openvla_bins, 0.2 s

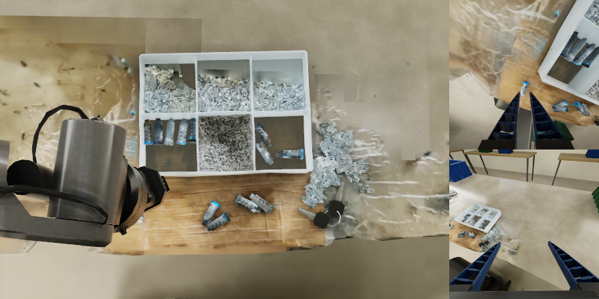R 412 56 653, -30 -65 70, 93 -37 6, 101. L -131 85 851, 0 15 99, 89 -44 7, 20. Camera 893, 0 -15 -99

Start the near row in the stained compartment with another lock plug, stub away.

128 128 128 128 128 128 255 128 130 130 128 132 152 52
